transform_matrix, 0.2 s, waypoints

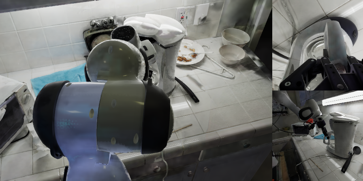R 532 -243 145, 33 -24 -91, 59 81 0, 29. Camera -209 3 908, 65 -21 -73, -31 -95 0
matrix: -0.735 0.592 0.329 0.532 0.540 0.806 -0.243 -0.243 -0.410 -0.001 -0.912 0.145; gripper: 0.029

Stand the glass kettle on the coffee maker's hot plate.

matrix: -0.735 0.592 0.330 0.531 0.540 0.806 -0.243 -0.242 -0.409 0.000 -0.912 0.143; gripper: 0.049
